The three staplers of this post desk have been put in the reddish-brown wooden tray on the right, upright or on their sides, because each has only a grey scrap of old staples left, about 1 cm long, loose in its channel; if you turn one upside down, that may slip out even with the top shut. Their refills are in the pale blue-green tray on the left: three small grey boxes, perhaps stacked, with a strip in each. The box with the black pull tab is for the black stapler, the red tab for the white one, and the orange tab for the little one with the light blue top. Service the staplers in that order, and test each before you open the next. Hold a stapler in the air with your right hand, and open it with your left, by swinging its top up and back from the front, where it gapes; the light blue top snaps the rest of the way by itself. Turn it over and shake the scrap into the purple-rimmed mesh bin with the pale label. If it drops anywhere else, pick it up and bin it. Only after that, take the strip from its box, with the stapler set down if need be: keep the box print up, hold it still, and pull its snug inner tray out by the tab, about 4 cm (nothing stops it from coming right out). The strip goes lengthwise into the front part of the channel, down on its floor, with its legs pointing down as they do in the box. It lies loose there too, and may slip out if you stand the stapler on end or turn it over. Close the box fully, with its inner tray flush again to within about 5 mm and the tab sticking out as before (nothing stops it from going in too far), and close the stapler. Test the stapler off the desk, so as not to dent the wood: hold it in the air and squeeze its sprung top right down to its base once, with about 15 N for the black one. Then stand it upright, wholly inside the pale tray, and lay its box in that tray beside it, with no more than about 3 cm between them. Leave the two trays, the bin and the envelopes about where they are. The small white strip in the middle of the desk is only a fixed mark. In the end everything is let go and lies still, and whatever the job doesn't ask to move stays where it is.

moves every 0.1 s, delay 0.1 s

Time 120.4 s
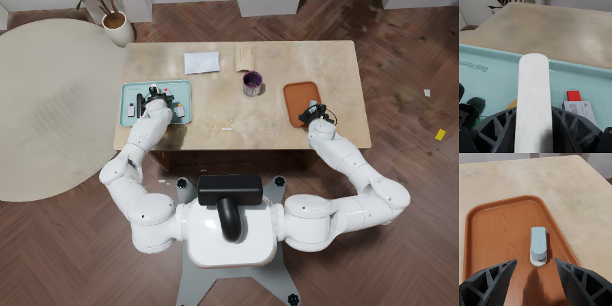C572 R595786392514567573598500481042e616710281 L411798421476566571595500532029e408728303

R505524513 L500502497499500500512
R504530516 L501497493499500500508
R504528519 L502489490
R503520516 L504475484
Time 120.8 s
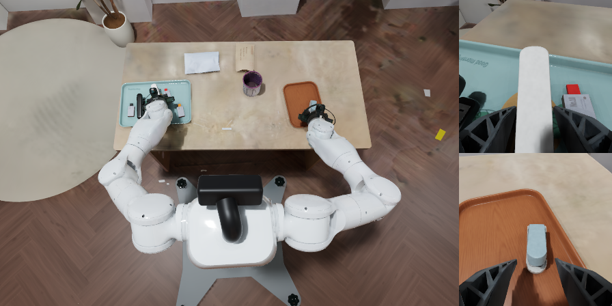C572 R597795397514567573598499481042e613715284 L411798418477567570595500532040e407727302

R502513511 L507464480
R500506506500500500473 L507464484
R499502502500500500473 L507472488
R498501501500500501484 L503485494
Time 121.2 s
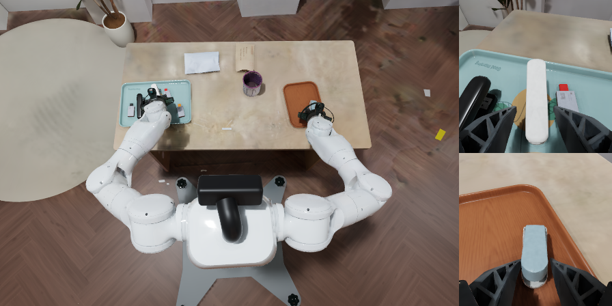C572 R598799401515567573598499481029e609719288 L414786411476567570595500532040e400724296

R498501501500500501488 L500494499
R498501500500500500488
R498501500500500500488
R498501500
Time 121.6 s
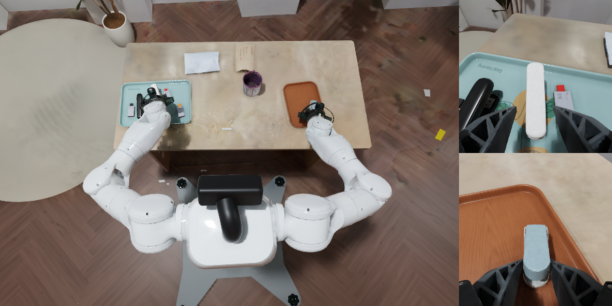C572 R598800401515567573598500480027e609719288 L414784410477567570595500531040e399723295

hold
hold
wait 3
R499488500 L515493495501509501500
R498476499500499500490 L529487490501518503500
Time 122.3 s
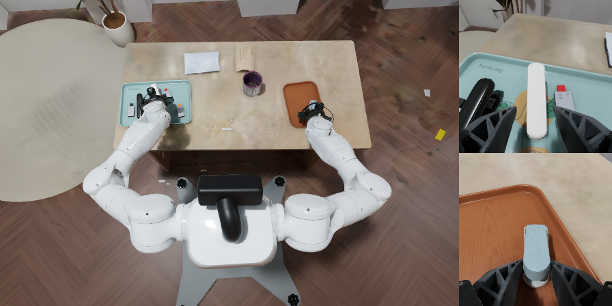C572 R597799401515567573598500481027e610718288 L415783410478567571596500529040e398722295

R475466497501484497490 L545483483501528504500
R451464494501470495490 L556479479501534505500
R436469489500464495490 L559476477502536505500
R436471489501463494490 L560475478503537504500
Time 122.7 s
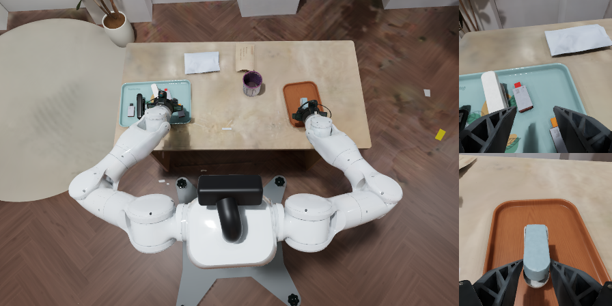C572 R582788398495567574599496510027e614712286 L434775404505565576599506488040e391716290

R435472489503462495490 L558475477504537504500
R436473489503463495490 L557475477505536504500
R437473489504463495490 L557475478505536503500e499494503
R434471490505463496490e493505515 L557474478505536502500e503499508
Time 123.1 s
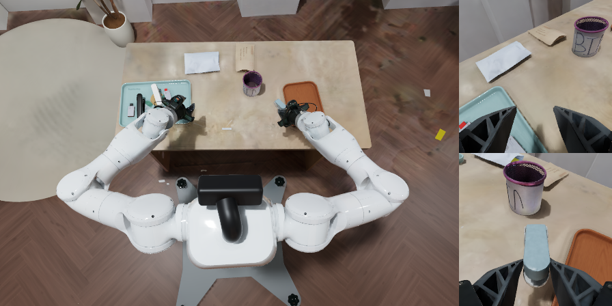C572 R551777391457567561573487567027e614708288 L462764393545561565574515434040e388709289

R434472490505463497490e489508521 L557473480505536501500
R434470491506463498490 L558473480506536500500
R437471493507463498490 L555474481506535499500
R436472492506464499490 L554475481505534499500
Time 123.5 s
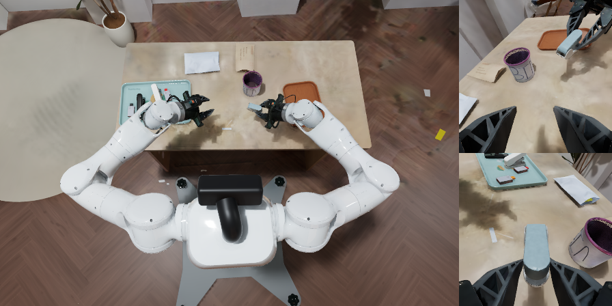C572 R523767385432566533525479594027e609710298 L486754383573557537530522407040e391709296

R451478496505473500490 L540481488504525499500
R466483499504481500490 L528486492503517499500
R486492501502491500490 L513494497502508500500
R496496503e496504502 L505498500
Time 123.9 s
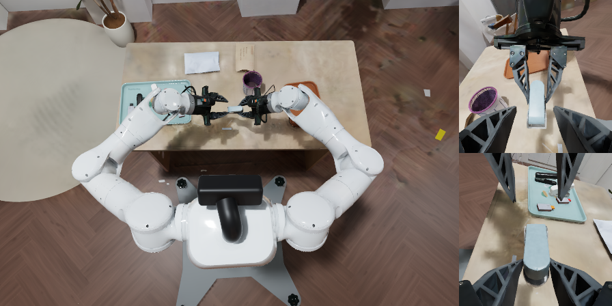C572 R508761382425565515497475597027e602711308 L498748379581555519505526403040e396709304

R502500502
R500498501
R501498502
R501498501
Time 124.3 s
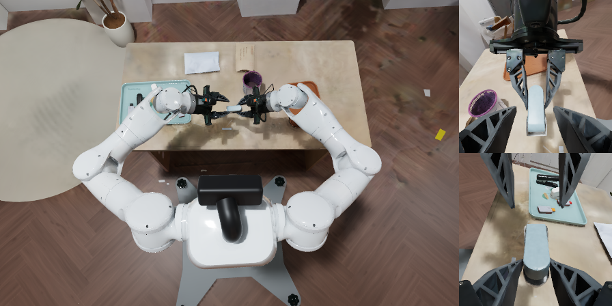C572 R508761383425565514496474597027e601711309 L499748379581555518504526404040e397709305

R501498501
hold
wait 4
L510509502
L520517505
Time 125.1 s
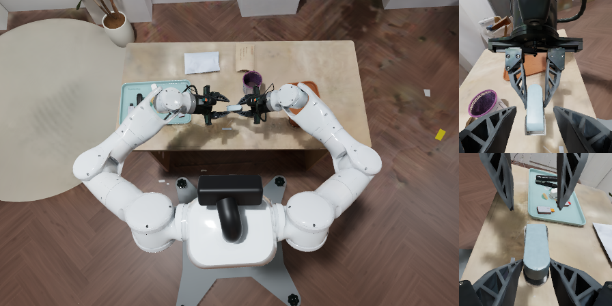C572 R508760383425564515496474596027e601711309 L499748380581555518504526404040e397709306

L521517503
L515512503
L507506502499500500478
L502502501499500500478
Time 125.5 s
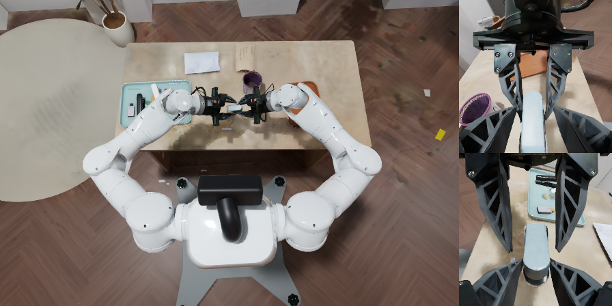C572 R508760383425564515496474597027e601711309 L506754381581555518503526404035e402712309

L499500501500500500487
L500500500500500500495
L500500500500500500495
L500500500500500500495
L500500500500500500505
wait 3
L496493498500503489500
L491486497500506478500
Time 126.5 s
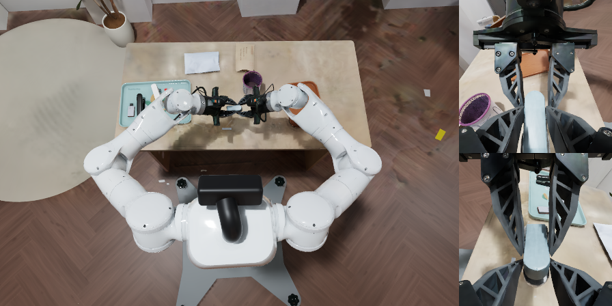C572 R508760383425564515497474596027e601711309 L506753381585550516503526404022e402714308

R500502500 L479488496500509468500
R501503500 L470491497501510461500
R501503500 L472503500499506469500
R501503500 L479510503499504480500
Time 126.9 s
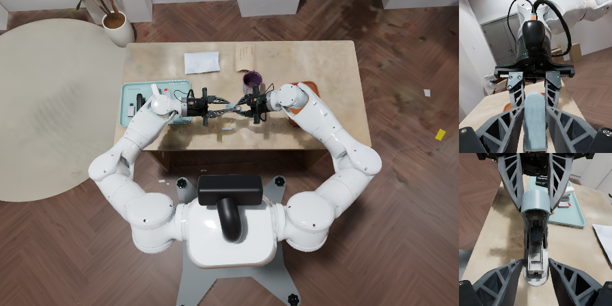C572 R508760383425564514496474596027e601711309 L499747379600508504502527404022e404720305

L489508503499502491514
L495507503499499499513
R498499499 L499501501500499500509
R498500498
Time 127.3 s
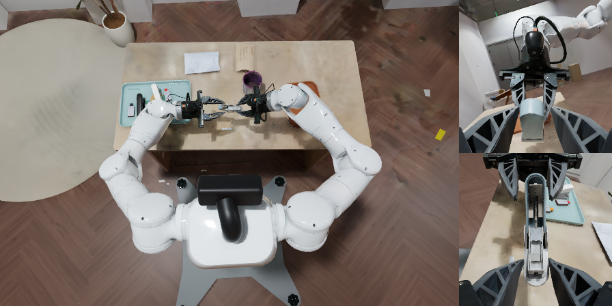C572 R508760383425565515497474596027e601711309 L495749379600496502503525403034e409725306

R499500498
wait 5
L483501500
L466503500500498501500
R507500516505506500490 L460513507497482508500
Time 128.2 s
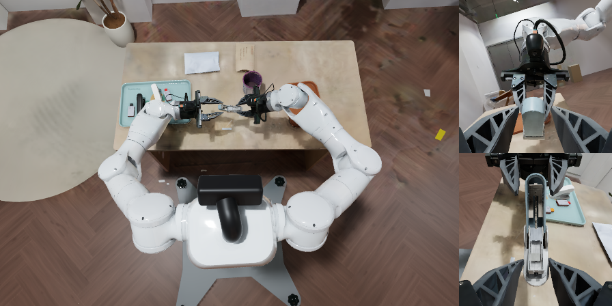C572 R508760383425564515497474596027e601712309 L488749380600496503504526403035e405724303

R507500516505506500490 L477512506496482508500
R512499522507509501490 L479516498494478510500
R521498544514517502490 L477521506491466514500
R530499559519524502490 L474526503488460516500
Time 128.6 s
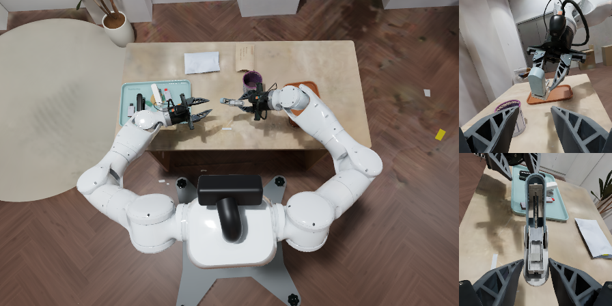C572 R512760393427561531509464593027e601713307 L478754385592510537534522409035e394719292

R532499562520525502490 L482524500485461513500
R531500561519525502490 L481525500483460512500
R530500561521524502490 L481523501482461509505
R530501561522524500490e472529507 L482521503481462506505e516530503
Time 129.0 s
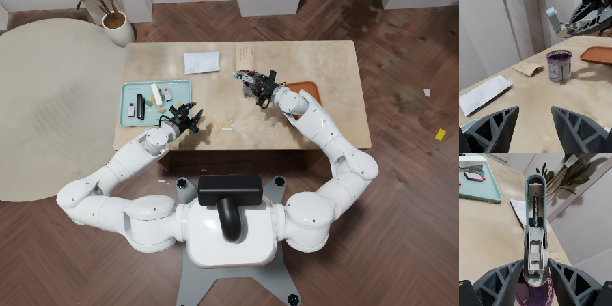C572 R526758422447539575543436564027e598719306 L464767389543542579583515447036e389716282

R523505543527520489490e472528506 L483521505480462502505e528545510
R514507526531516479490 L482521507481461499500
R504511508529510472490 L480521509481461497500
R500511501527507468490 L479522510480460495500
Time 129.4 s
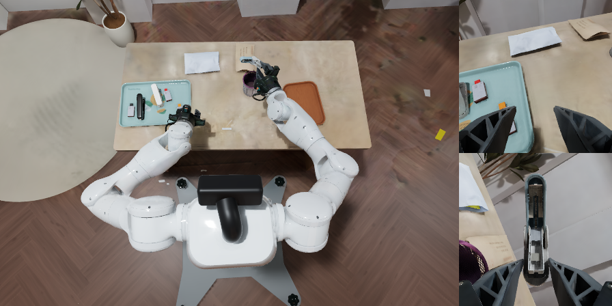C572 R533757436472513595537410524027e589727308 L455776390501564577599508492041e399729286

R499507499522503468490 L478521511482461492500
R499503499518502468490 L478522512483461489500
R501496501517501468490 L481517510487469490500e540510523
R498495501515499468490 L487511508492479493500e527504517
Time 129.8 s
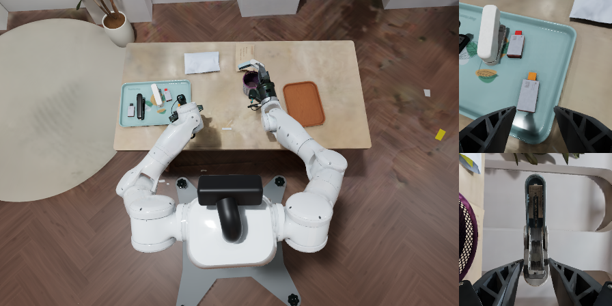C572 R533759435478493597492401491027e583729311 L446785394474583549590502544041e419740297

R498494501512497469490 L494506503496490496500
R497492501511496469490 L499501502499497499500
R499491501510494470490
R499491501509492470490
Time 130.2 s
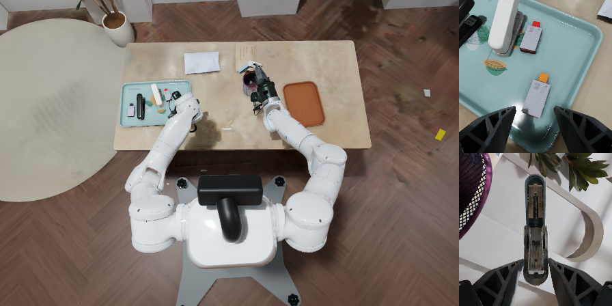C572 R531757435467488594451417472027e583725315 L443787395472587541583500556041e425741301

R501491501508493475490
R501493501507494480490e507489502
R502497501498500497490e506497497 Le494496503
R506498503490506513490 Le493495503
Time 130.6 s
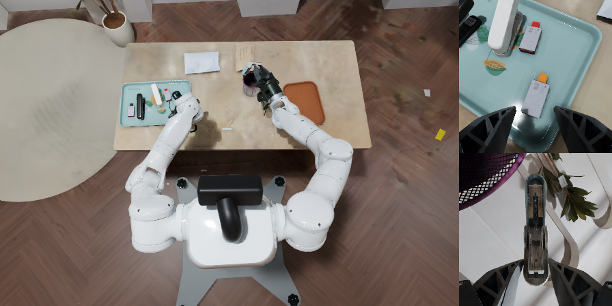C572 R531754435456492589432438461027e587719317 L444787395472587541583500556041e425741301

R501498500483510526490
R503499500477514534490
R501497499474514537490
R503495500474514536490
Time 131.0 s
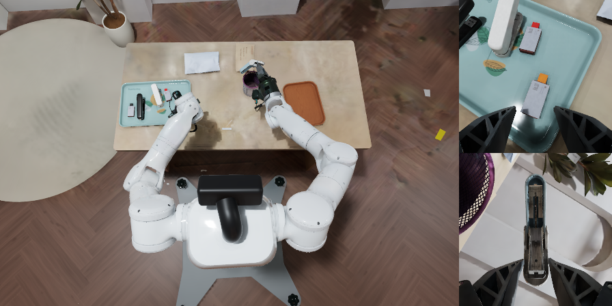C572 R533756436473506596458409494027e589720314 L443787395471586541583500556041e424740302

R506494502471513533490
R509495504468512531490 Le493494503
R511491506470510528490e499493506 Le492494503
R512490508472509526490e494492510
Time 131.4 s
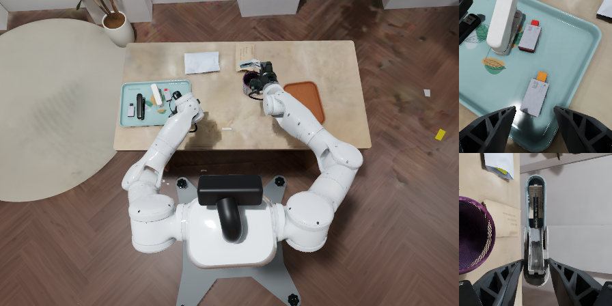C572 R535758435481541589506410543027e591719314 L444787395472587541583500556041e422739302

R509493507479507520490
R508491507487505512490
R504497503493503506490
R502496504
